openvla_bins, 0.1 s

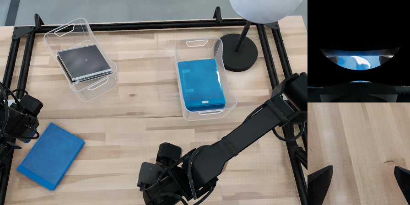R -1 219 730, -44 28 85, 21 -89 40, 71. L -381 97 789, 12 46 88, 48 -80 36, 78. Camera 808, -1 -41 -91

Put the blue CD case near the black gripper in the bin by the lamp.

128 128 128 128 128 128 225 128 131 134 128 128 129 251
